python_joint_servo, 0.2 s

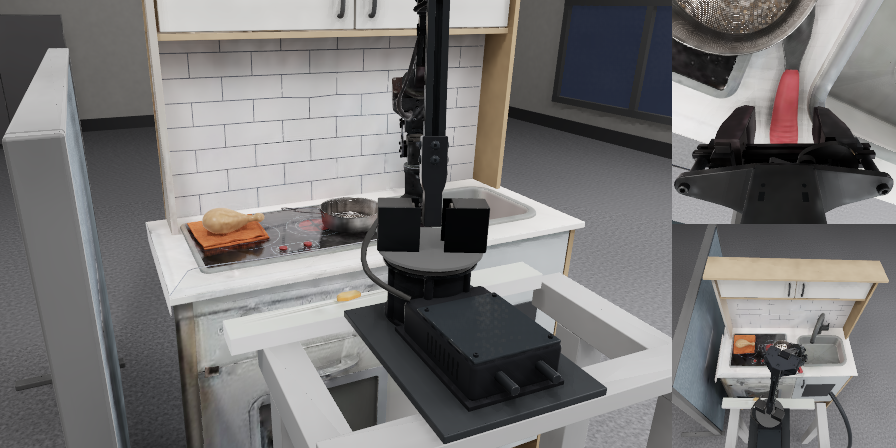R joints -25 12 39 -3 35 128, 241 -118 82, 4 -7 -100, 48 -88 8, 46. Camera -466 283 391, 87 -34 -36, -36 -93 0
arm.servo_j([-0.434, 0.209, 0.681, -0.048, 0.615, 2.234])
arm.gripper.move(0.046)

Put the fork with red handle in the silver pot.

arm.servo_j([-0.440, 0.219, 0.683, -0.052, 0.614, 2.242])
arm.gripper.move(0.045)
